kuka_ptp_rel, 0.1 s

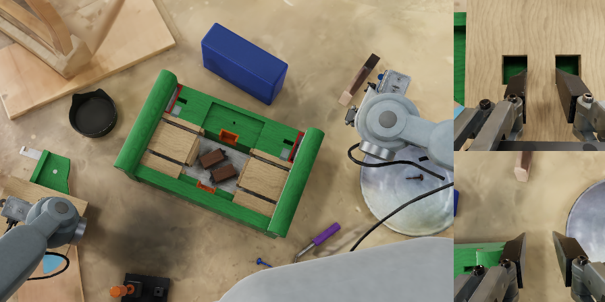R joints -32 28 -32 116 123 0 75, 385 -304 240, 29 -20 -94, -56 -83 0, 27. L joints 39 -30 43 -86 -127 -23 -51, 354 481 68, 24 41 -88, 86 -50 1, 26. Camera 109 56 1221, 26 -5 -96, -20 -98 0

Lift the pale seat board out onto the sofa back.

R: GRIP(26.5)
L: PTP_REL {A1 0.09, A2 0.07, A3 0.00, A4 -0.10, A5 -0.13, A6 -0.03, A7 -0.04}
L: GRIP(14.4)
